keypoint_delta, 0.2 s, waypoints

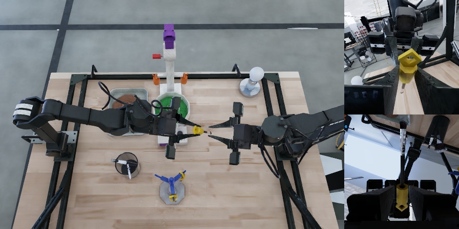R 120 727 276, -95 27 19, -9 34 -94, 23. L 70 710 274, 99 11 -8, -11 33 -94, 21. Camera 1020, -1 91 42, 100 1 0

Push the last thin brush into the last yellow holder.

R513481497501499506499502497 L500498499502492521497506480
